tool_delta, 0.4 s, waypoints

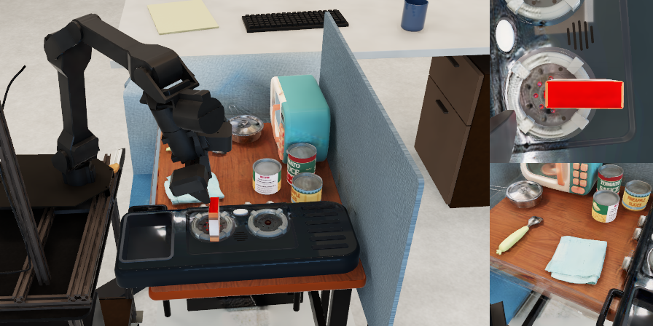R -75 652 836, 32 95 1, 1 1 -100, 68. Camera 820, 0 58 81, 100 0 0

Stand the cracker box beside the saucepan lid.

R494498563500500500499
